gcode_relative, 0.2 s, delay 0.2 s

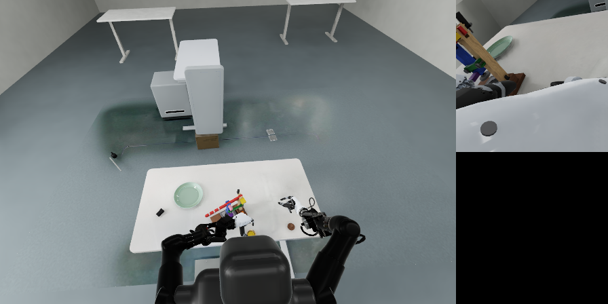R 476 -283 146, 55 80 -24, 65 -59 -48, 37, tips -27 114 187, -32 174 207, -38 125 157, -59 130 148, -79 136 140. L 343 -85 69, -36 -39 -85, 78 -62 -6, 64, tips 9 102 196, 9 197 200, 23 127 151, 45 133 146, 66 138 140. Camera -45 34 1238, 65 -2 -76, -5 -100 -2

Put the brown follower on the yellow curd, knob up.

T1 G91 G1 X-14.7 Y-7.0 Z-10.6 A-6.2 B-0.3 C6.2 S42.6
T2 G91 G1 X0.0 Y0.0 Z0.0 A0.0 B0.0 C0.0 S68.9
